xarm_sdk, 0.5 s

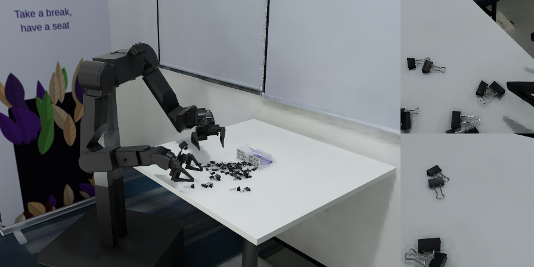R 447 -230 69, 94 0 -34, 0 -100 0, 99. L 463 -92 138, 46 -74 -49, -86 -51 -4, 99. Camera 987 -1670 802, -32 88 -34, 94 34 0
right.set_servo_cartesian([446.9, -230.5, 69.0, 179.8, -69.9, 0.4])
right.set_gripper_position(844)
left.set_servo_cartesian([463.2, -92.4, 138.3, -175.3, -60.4, -63.7])
left.set_gripper_position(845)

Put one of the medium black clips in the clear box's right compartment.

right.set_servo_cartesian([448.8, -229.9, 70.9, 179.8, -69.9, 0.4])
left.set_servo_cartesian([433.4, -106.9, 98.0, -168.9, -31.4, -94.3])
